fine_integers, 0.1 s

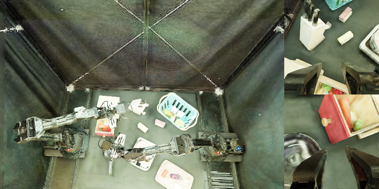R 12 195 105, 52 52 -68, 85 -36 38, 34. L 132 148 218, 21 -47 -86, -95 -32 -5, 38. Camera -210 6 1259, 43 1 -90, 3 -100 0
1228,19518,10529,-22018,-17279,-12137,3409,13199,14774,21819,22616,-16476,6652,3812

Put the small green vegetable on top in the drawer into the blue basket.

1232,19520,10545,-22019,-17255,-12150,3356,12587,18899,18499,22772,-17204,6254,3929
